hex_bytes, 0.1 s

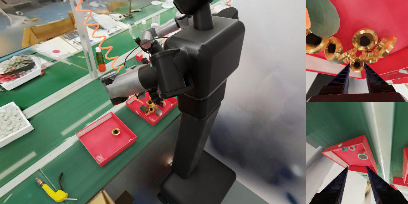R 145 857 1111, 57 82 -7, -32 30 90, 59. L 73 916 834, 38 93 -1, 4 0 100, 44. Camera 942, 1 73 68, 100 -2 0

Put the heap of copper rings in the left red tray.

8008008008008008006EB8008008008078117F6AD4
